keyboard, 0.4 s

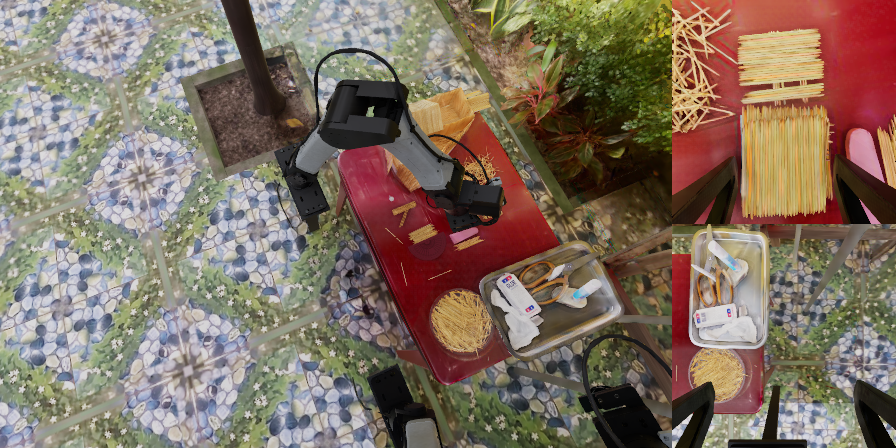R 419 568 -159, 40 90 17, 40 -1 -92, 98. L 329 853 258, 47 87 11, 22 0 -98, 67. Camera 876, 0 97 25, 100 0 0

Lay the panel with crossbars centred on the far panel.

L> d25 r22 w5 q2 j2 z8
